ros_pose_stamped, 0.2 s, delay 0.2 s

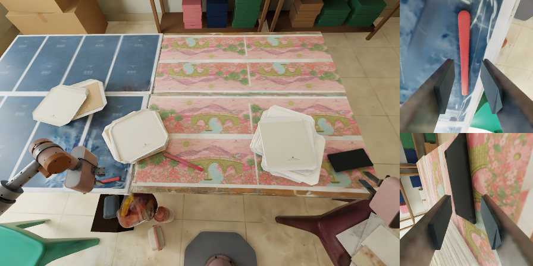R 476 -520 54, 79 -3 -61, -61 1 -79, 32. L 452 524 45, -8 -2 -100, -97 -22 9, 28. Camera 318 93 757, 44 4 -90, 3 -100 -3
right_pose: {position: {x: 0.4762, y: -0.5197, z: 0.0543}, orientation: {x: -0.627, y: 0.643, z: -0.319, w: 0.303}}
right_gripper: {position: 0.0319}
left_pose: {position: {x: 0.4521, y: 0.5242, z: 0.0446}, orientation: {x: 0.780, y: -0.625, z: -0.026, w: 0.034}}
left_gripper: {position: 0.0283}

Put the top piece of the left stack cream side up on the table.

right_pose: {position: {x: 0.4469, y: -0.5197, z: 0.0999}, orientation: {x: -0.627, y: 0.642, z: -0.320, w: 0.303}}
right_gripper: {position: 0.0325}
left_pose: {position: {x: 0.5181, y: 0.5032, z: 0.1267}, orientation: {x: 0.797, y: -0.591, z: 0.058, w: -0.108}}
left_gripper: {position: 0.0441}
